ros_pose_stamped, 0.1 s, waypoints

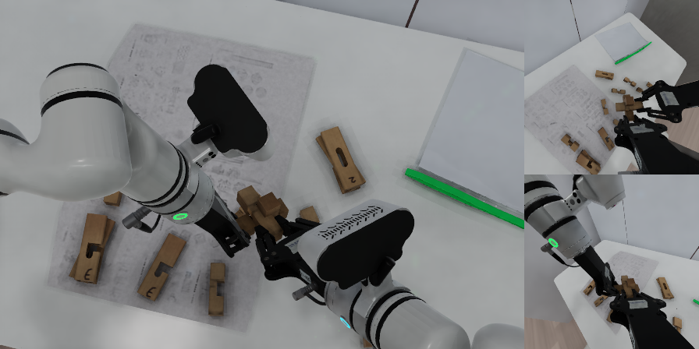R 319 13 194, 38 61 -69, 68 -69 -23, 19. L 312 57 184, 5 -27 -96, -68 -71 17, 19. Camera 157 -17 949, 28 7 -96, 26 -97 0
right_pose: {position: {x: 0.3191, y: 0.0127, z: 0.1935}, orientation: {x: -0.866, y: -0.309, z: -0.309, w: 0.244}}
right_gripper: {position: 0.0191}
left_pose: {position: {x: 0.3124, y: 0.0571, z: 0.1836}, orientation: {x: 0.923, y: -0.359, z: 0.075, w: 0.119}}
left_gripper: {position: 0.0187}

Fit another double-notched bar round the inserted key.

right_pose: {position: {x: 0.3161, y: 0.0131, z: 0.1905}, orientation: {x: -0.866, y: -0.307, z: -0.308, w: 0.247}}
right_gripper: {position: 0.0000}
left_pose: {position: {x: 0.3144, y: 0.0582, z: 0.1836}, orientation: {x: 0.926, y: -0.351, z: 0.078, w: 0.116}}
left_gripper: {position: 0.0000}
